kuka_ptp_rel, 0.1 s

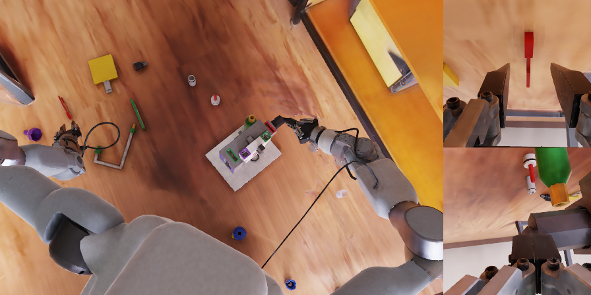R joints 10 59 -97 61 -100 -21 35, 535 -12 222, 15 86 -49, -97 23 10, 0. L joints 57 -18 55 -75 46 42 12, 199 690 65, 45 57 -69, -79 61 -2, 33. Camera 122 3 1427, 19 10 -98, 46 -89 0

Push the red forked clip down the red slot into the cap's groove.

L: GRIP(32.4)
